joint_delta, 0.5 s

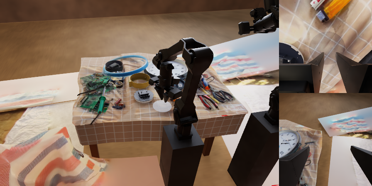R joints 0 69 75 -43 1 0, 353 -231 309, 80 -1 -60, -1 -100 1, 86. L joints 7 82 45 -55 0 72, 207 258 46, -3 0 -100, -90 -43 3, 24. Camera -580 542 677, 80 -16 -58, -20 -98 0

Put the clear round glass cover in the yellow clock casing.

L499520495526500498499
